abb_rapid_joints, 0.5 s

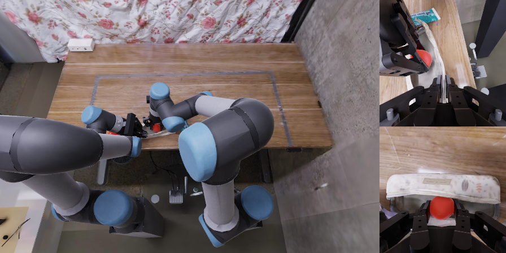R joints -154 -70 117 -140 -81 18, 397 135 43, -3 16 -99, 13 -98 -16, 36. L joints -188 -82 148 -167 -124 89, 356 196 48, 8 -58 -81, -97 13 -19, 7. Camera -119 2 1016, 47 -3 -88, -4 -100 1
T_ROB_R: MoveAbsJ [-154.0,-69.9,116.8,-139.8,-81.2,18.5], vmax, fine, tool0;
T_ROB_R: g_MoveTo 36.4;
T_ROB_L: MoveAbsJ [-188.0,-81.7,147.6,-167.4,-123.9,89.2], vmax, fine, tool0;
T_ROB_L: g_MoveTo 6.8;

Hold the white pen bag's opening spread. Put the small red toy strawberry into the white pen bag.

T_ROB_R: MoveAbsJ [-154.0,-70.2,117.0,-139.7,-81.2,18.5], vmax, fine, tool0;
T_ROB_R: g_MoveTo 51.4;
T_ROB_L: g_MoveTo 0.0;
